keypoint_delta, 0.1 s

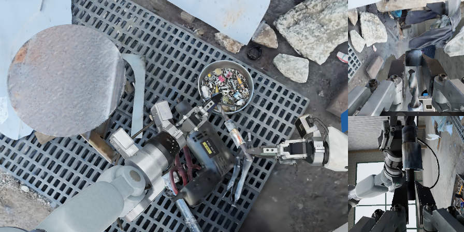R 160 1049 226, -100 -3 0, -3 100 -1, 10. L 92 1045 343, 67 23 71, 29 -96 4, 19. Camera 1373, 0 96 28, 100 0 0

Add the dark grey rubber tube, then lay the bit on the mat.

R500500500499510499500489500 L501502495494519500505482501
